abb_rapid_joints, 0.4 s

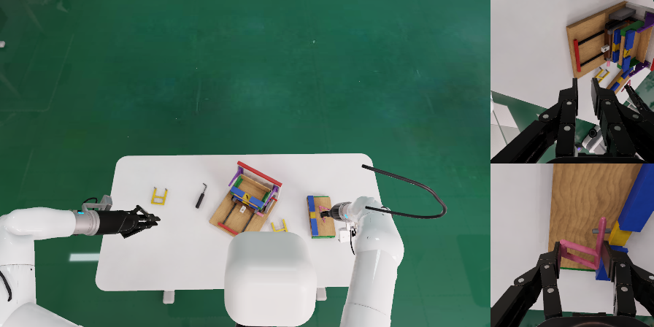R joints -64 71 0 36 -158 36 41, 573 -332 64, 33 8 -94, -24 97 0, 44. L joints 56 -20 -92 -58 -122 -83 52, 433 310 293, 31 -53 -79, 65 -49 58, 15. Camera 75 8 1393, 47 1 -88, 4 -100 1
T_ROB_R: MoveAbsJ [-64.0,71.3,-0.4,35.6,-157.7,36.1,41.1], vmax, fine, tool0;
T_ROB_R: g_MoveTo 44.0;
T_ROB_L: MoveAbsJ [56.1,-20.4,-92.5,-58.3,-122.4,-83.2,52.3], vmax, fine, tool0;
T_ROB_L: g_MoveTo 15.2;

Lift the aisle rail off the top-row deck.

T_ROB_R: MoveAbsJ [-62.3,69.6,-0.2,35.3,-157.8,39.6,40.4], vmax, fine, tool0;
T_ROB_R: g_MoveTo 0.0;
T_ROB_L: g_MoveTo 16.3;
